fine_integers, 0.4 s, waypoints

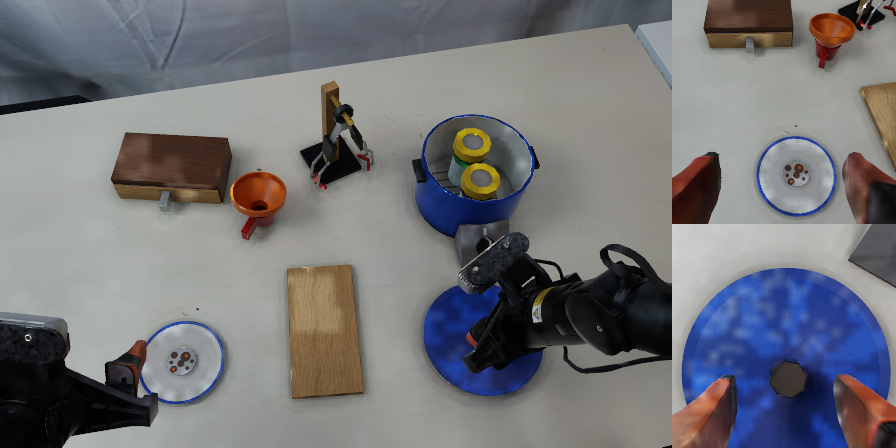R 211 -203 66, 32 15 -94, 41 -91 0, 50. L 223 218 199, 72 -26 -64, -33 -94 1, 65. Camera -9 39 743, 50 -11 -86, -21 -98 0
21118,-20306,6614,-29502,-6400,-5407,5040,22256,21759,19888,26772,-4580,12558,6521

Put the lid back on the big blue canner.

20632,-20493,6150,-29577,-6458,-5136,4996,22257,21783,19884,26774,-4577,12568,6586
